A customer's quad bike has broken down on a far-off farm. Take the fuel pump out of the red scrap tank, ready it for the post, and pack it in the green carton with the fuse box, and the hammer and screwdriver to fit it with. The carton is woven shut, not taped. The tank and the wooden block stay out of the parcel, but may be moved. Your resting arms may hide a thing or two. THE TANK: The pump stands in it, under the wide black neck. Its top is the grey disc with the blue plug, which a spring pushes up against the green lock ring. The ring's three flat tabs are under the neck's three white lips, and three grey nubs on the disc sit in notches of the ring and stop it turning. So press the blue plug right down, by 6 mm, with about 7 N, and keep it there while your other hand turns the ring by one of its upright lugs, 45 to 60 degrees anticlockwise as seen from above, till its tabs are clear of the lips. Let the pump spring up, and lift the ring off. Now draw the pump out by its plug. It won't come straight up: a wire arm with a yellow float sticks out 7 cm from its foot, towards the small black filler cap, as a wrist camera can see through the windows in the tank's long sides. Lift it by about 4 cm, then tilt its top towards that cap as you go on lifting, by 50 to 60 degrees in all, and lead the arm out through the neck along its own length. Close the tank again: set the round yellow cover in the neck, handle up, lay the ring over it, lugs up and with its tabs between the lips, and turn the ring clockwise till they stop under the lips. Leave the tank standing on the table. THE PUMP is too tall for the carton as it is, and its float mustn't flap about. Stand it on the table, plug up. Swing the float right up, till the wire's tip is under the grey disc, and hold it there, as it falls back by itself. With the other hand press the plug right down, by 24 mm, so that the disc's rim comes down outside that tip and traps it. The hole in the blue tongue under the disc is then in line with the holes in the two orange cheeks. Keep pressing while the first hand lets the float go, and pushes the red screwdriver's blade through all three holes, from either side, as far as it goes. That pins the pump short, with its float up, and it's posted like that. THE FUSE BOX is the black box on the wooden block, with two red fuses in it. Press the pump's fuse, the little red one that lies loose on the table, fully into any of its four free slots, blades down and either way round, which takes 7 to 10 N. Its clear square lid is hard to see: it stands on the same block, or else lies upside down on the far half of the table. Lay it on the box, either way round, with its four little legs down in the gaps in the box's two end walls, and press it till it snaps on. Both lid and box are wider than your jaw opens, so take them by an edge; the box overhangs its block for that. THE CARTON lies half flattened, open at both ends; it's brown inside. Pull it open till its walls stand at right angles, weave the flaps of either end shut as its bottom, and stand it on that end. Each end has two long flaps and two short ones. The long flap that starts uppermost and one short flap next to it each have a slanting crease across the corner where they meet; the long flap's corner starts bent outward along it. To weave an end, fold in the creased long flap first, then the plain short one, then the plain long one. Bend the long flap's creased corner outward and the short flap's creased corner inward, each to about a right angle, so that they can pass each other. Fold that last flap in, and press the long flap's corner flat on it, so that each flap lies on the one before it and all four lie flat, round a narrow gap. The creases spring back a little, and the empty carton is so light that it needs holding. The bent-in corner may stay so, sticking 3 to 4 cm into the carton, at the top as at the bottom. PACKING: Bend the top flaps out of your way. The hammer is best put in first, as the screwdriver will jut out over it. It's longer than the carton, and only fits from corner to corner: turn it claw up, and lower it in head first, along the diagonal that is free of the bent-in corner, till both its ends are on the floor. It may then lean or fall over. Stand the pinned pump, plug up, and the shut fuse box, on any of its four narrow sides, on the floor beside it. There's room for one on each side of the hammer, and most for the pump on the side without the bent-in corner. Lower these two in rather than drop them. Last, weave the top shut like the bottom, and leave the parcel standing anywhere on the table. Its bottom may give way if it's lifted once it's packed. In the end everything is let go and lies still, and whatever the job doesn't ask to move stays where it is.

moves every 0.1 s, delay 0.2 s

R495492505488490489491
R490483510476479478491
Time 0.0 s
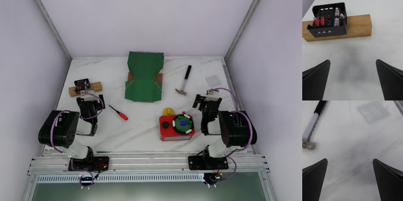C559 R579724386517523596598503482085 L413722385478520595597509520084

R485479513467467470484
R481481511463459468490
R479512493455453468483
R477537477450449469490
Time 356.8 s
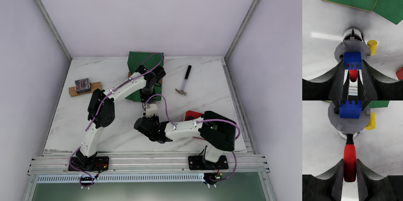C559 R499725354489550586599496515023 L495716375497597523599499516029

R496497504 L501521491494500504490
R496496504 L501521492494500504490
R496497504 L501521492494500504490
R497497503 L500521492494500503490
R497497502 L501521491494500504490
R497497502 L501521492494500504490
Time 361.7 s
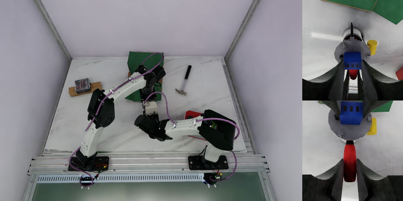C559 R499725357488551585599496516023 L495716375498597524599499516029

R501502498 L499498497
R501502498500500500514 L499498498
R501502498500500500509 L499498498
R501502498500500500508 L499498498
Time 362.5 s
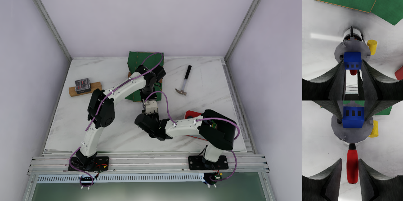C559 R498724358487549586599499516032 L496716375498597524599498516029

R506506495498500497515 L499499498
R505506495498500497515 L499499498
R505506495498500497511 L499499498
R505506495498500496500 L499499498
R505506495498500496500 L499499498
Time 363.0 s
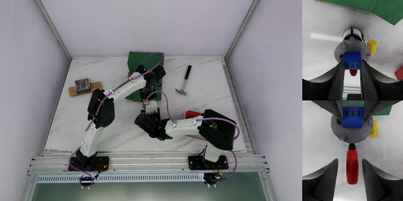C559 R498724358487549586599499516046 L496716375498597524599498516029

R505506495498500496500 L499499498
R506498491498500496500 L499499498
R507490486498500496500 L499500498
R508480482498500497500
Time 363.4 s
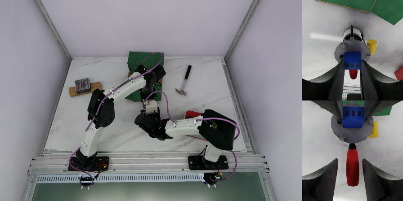C559 R498724358487549586599499516046 L495715375498597524599498516029

R508470479
R519462481
R531461484
R557471491
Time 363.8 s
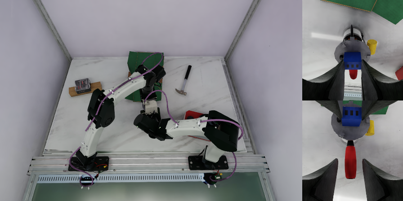C559 R498719355487550585599498516046 L495715375497597524599499516029

R576482495499501496500
R586496500498501494500 L500497499
R584507501496499491500 L500494500
R555512504495498492482 L501491500
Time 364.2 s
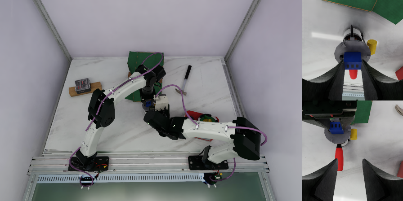C559 R511704355487546588599504513046 L495715375497597523599499516029

R533518506494498492481 L501488501
R510523510494499493468 L501484500
R497526515495500495481 L500482499
R489522520497502499492 L495478497
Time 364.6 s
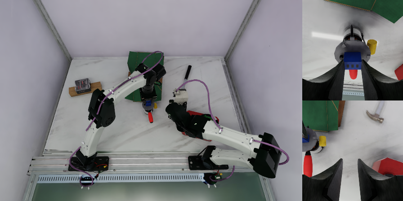C559 R530701360494545589600503506025 L495713375497597523599499516029

R484515523499503502500 L490475495499499500490
R482506526501505505508 L466476488499495501490
R480499529503506507505 L445475483499492500490
R480497532504508508508 L423474476500488500490
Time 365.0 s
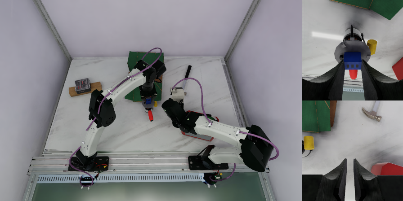C559 R529708366501548588600498501014 L495708375497597523599499516029

R482498533504509508505 L410469476502486498490
R483499537505511508511 L409472478504485496490
R482500539506513508508 L413481478505486496490
R479500550507516509514 L416492477503488497490
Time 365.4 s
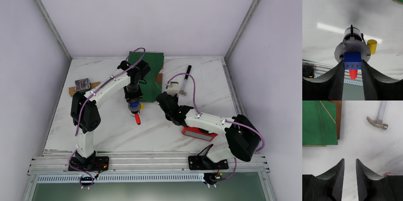C559 R523708376505546589600502494023 L473703367492598519596503528029

R476501558508519510509 L418498477502490498490
R475501564510521511508 L418501476502491498490
R476502564510522511500 L418503476502492498490
R478502559510521510500 L418506475502493499490
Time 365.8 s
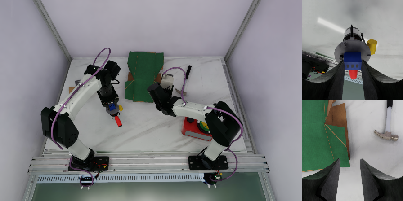C559 R516709392515541590597509479038 L444699360490598519589501546029

R480502556510520509500 L418508475501494499490
R491504533506514505500 L419512475501495499490
R500506513502509502500 L419514476501496499490
R507508497498505499500 L422518477502497499490
